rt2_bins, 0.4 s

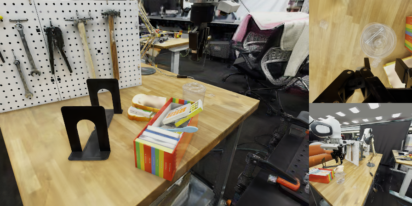R 518 -37 224, 1 0 -100, -27 96 0, 45. Camera 132 528 392, 65 -59 -48, -68 -74 -1

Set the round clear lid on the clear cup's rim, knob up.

1 128 128 128 128 128 128 124
